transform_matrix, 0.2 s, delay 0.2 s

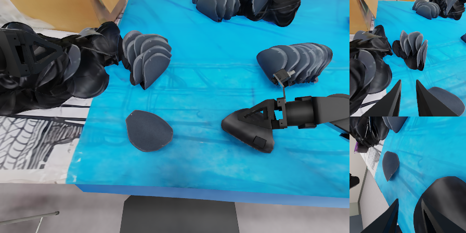R 422 -158 95, 21 82 -54, 35 -57 -74, 35. L 493 276 245, 77 -36 -52, -34 -93 14, 22. Base. Camera 217 25 451, 50 0 -86, 0 -100 0
right matrix: 0.913 0.352 0.206 0.422 0.036 -0.572 0.819 -0.158 0.406 -0.741 -0.535 0.095; gripper: 0.035
left matrix: 0.538 -0.341 0.771 0.493 -0.069 -0.929 -0.363 0.276 0.840 0.143 -0.524 0.245; gripper: 0.022
base: 0.000 0.000 0.000

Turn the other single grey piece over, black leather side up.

right matrix: 0.921 0.168 0.350 0.401 -0.219 -0.519 0.826 -0.108 0.321 -0.838 -0.441 0.096; gripper: 0.036
